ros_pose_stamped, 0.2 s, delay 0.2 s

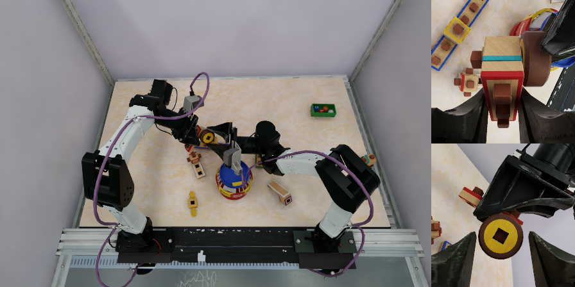R 299 75 203, 6 100 0, 48 -3 88, 63. L 311 127 176, 6 -74 -67, -78 -45 42, 31. Camera -157 25 959, 50 4 -87, 1 -100 -4
right_pose: {position: {x: 0.2991, y: 0.0748, z: 0.2029}, orientation: {x: -0.195, y: -0.680, z: -0.690, w: 0.154}}
right_gripper: {position: 0.0629}
left_pose: {position: {x: 0.3109, y: 0.1272, z: 0.1755}, orientation: {x: 0.828, y: -0.388, z: 0.202, w: 0.351}}
left_gripper: {position: 0.0311}

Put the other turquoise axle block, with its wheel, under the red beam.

right_pose: {position: {x: 0.2995, y: 0.0665, z: 0.2024}, orientation: {x: -0.202, y: -0.682, z: -0.686, w: 0.154}}
right_gripper: {position: 0.0646}
left_pose: {position: {x: 0.3140, y: 0.1323, z: 0.1727}, orientation: {x: 0.834, y: -0.385, z: 0.203, w: 0.340}}
left_gripper: {position: 0.0171}
